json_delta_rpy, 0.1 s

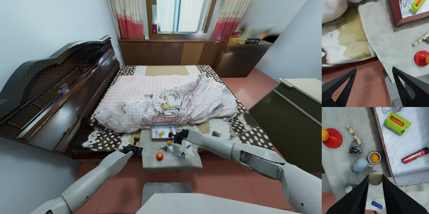R 501 -77 82, 8 33 -94, 97 -24 0, 31. L 417 285 106, 36 -10 -93, -26 -97 0, 88. Base. Camera 160 58 991, 66 0 -75, 0 -100 -1

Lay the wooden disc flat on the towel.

{"right": {"position": {"x": -3.7, "y": 4.9, "z": 3.8}, "rotation": {"roll": 0.2, "pitch": -0.6, "yaw": -2.2}, "grip": 0.29}, "left": {"grip": 1.00}}
